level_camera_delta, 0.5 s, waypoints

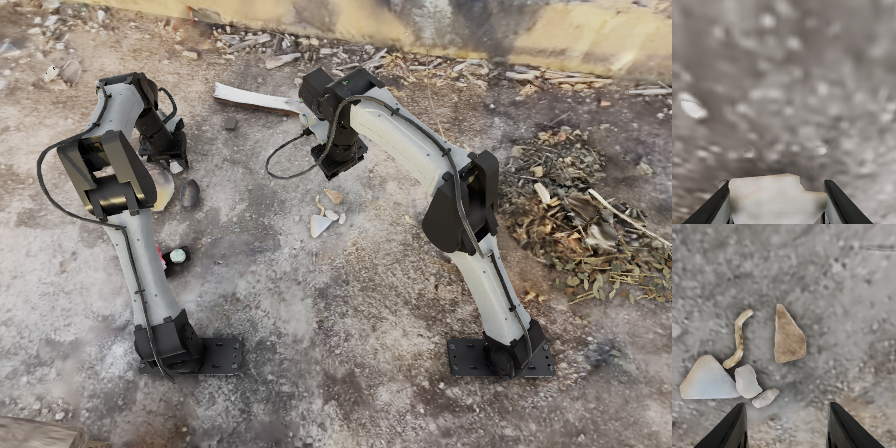R -15 613 448, -12 99 11, 80 3 60, 39. L -437 709 544, -1 100 -2, 100 1 10, 41. Camera 733, -2 89 46, 100 2 0

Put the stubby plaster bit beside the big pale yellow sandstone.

R501519502498502495499 L504505502501502499493
